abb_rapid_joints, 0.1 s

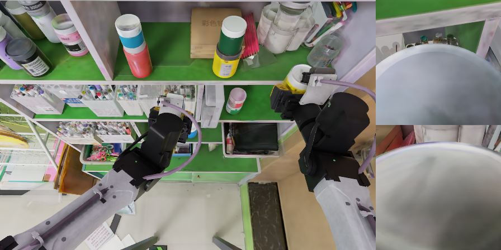R joints -10 80 58 5 -9 -3, 449 -291 592, 95 0 -30, 0 -100 0, 64. L joints -36 93 59 5 -24 -11, 421 22 508, 88 -13 -45, -17 -99 -4, 60. Camera 134 -22 1044, 42 0 -91, 1 -100 0
T_ROB_R: MoveAbsJ [-10.0,80.4,57.6,4.5,-9.1,-3.3], vmax, fine, tool0;
T_ROB_R: g_MoveTo 63.7;
T_ROB_L: MoveAbsJ [-35.8,93.4,59.1,4.5,-23.8,-11.0], vmax, fine, tool0;
T_ROB_L: g_MoveTo 60.0;

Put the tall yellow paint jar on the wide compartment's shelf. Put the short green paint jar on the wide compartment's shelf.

T_ROB_R: MoveAbsJ [-9.8,80.5,60.0,5.5,-9.4,-2.8], vmax, fine, tool0;
T_ROB_R: g_MoveTo 22.5;
T_ROB_L: MoveAbsJ [-36.1,89.5,73.6,-10.0,-25.9,-13.1], vmax, fine, tool0;
T_ROB_L: g_MoveTo 19.1;
